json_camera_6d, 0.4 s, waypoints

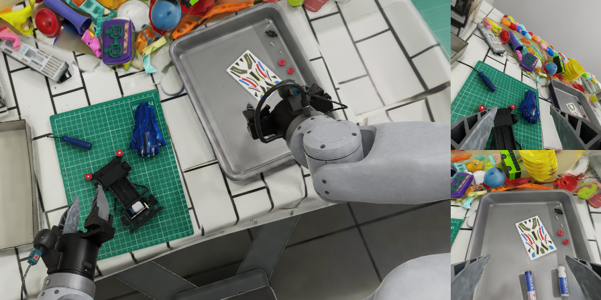R 81 -91 1012, -27 -44 86, 93 -36 11, 78. L -224 80 971, 2 -78 62, 78 -37 -50, 56. Camera 1105, 0 -23 -97
{"right": {"position": [0.081, -0.091, 1.012], "rotation": [-0.256, -0.826, -0.503, 0.927, -0.357, 0.114], "gripper": 0.078}, "left": {"position": [-0.224, 0.080, 0.971], "rotation": [-0.623, -0.500, -0.601, 0.782, -0.374, -0.499], "gripper": 0.056}}

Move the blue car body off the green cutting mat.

{"right": {"position": [0.019, -0.074, 1.024], "rotation": [-0.237, -0.857, -0.458, 0.940, -0.321, 0.116], "gripper": 0.078}, "left": {"position": [-0.205, 0.124, 0.985], "rotation": [-0.736, -0.430, -0.522, 0.676, -0.428, -0.600], "gripper": 0.050}}
